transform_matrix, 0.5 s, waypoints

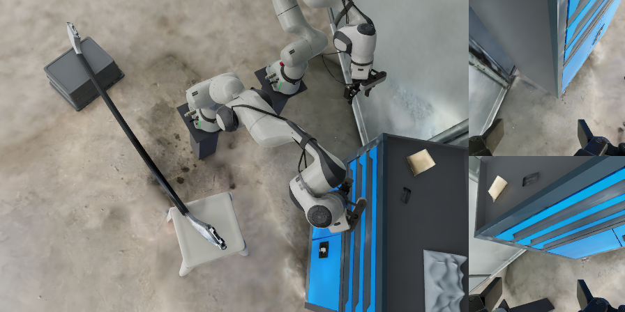R 674 -80 1087, -1 64 -77, 54 -65 -54, 88. L 353 301 949, 48 2 -88, -3 -100 -4, 88. Camera 622 -669 2312, -21 23 -95, 49 86 10
right matrix: 0.843 0.537 -0.006 0.674 0.416 -0.647 0.639 -0.080 0.340 -0.541 -0.769 1.087; gripper: 0.088
left matrix: 0.876 -0.033 0.481 0.353 -0.049 -0.999 0.021 0.301 0.480 -0.042 -0.876 0.949; gripper: 0.088

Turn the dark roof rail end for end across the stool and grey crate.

right matrix: 0.879 0.286 -0.381 0.561 0.476 -0.539 0.695 -0.238 -0.007 -0.793 -0.610 0.974
